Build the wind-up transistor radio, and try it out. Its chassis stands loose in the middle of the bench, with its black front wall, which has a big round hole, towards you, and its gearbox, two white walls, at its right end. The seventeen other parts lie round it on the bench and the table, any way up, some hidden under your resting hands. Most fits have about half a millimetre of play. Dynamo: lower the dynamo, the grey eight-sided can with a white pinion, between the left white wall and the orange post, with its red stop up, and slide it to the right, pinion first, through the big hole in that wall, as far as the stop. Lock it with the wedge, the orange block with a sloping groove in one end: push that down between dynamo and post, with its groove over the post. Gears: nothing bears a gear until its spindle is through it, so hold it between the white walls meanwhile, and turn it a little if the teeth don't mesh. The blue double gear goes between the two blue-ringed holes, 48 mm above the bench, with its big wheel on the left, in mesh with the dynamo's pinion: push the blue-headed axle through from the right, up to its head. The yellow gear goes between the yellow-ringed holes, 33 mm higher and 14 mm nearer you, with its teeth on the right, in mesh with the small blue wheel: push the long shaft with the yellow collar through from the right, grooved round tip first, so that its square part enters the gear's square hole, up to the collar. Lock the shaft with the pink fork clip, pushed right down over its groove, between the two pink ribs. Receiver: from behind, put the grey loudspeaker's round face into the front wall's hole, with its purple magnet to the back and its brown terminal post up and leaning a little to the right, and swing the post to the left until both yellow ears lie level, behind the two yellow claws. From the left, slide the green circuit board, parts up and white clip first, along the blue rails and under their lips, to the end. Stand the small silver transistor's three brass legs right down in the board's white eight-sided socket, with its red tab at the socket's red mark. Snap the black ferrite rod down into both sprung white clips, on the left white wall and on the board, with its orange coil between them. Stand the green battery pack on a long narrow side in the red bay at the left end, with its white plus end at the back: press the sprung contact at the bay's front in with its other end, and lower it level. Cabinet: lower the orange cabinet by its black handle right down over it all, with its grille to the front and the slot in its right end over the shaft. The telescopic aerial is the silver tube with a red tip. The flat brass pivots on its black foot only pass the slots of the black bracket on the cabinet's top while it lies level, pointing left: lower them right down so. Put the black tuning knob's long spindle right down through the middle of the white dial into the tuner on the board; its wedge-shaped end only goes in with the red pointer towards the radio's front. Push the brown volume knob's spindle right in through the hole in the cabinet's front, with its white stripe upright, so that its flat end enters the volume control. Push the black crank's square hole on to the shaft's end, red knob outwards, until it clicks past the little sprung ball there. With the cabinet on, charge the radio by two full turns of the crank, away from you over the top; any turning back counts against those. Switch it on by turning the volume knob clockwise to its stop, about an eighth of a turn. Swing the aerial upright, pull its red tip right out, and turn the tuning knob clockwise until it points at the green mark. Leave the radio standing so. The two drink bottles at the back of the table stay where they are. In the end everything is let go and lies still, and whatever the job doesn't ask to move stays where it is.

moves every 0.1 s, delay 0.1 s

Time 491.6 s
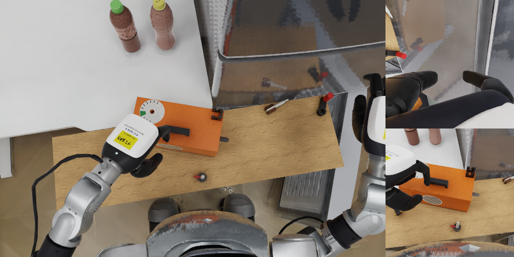C579 R595655302502560580496420560038e566676216 L480684274542591502541479589031e430652202

L471522491511514517505
L470523494510514517500
L470524494509513516500
L469524497508512516500
L468525499508512515500
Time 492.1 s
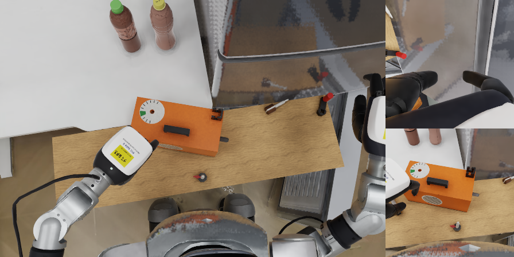C579 R595655302502560580496420560038e566676216 L468693271517598512565479573033e431651198

L469524503507512515500
L469524505506511514500
L472523506505509513500
L475523505504508511500
L478522505504507510500
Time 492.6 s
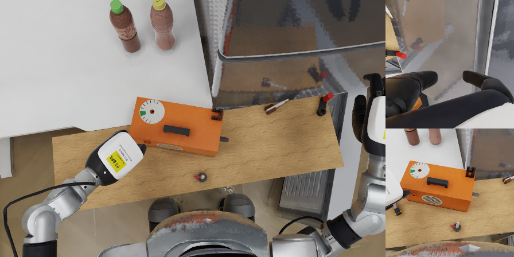C579 R595655302502560580496420560038e566676216 L456702275498597523581488557033e431653201

L480522505504507509500
L483522505503506507500
L484522505503505507500
L486522505503504506500
L488522503503503505500
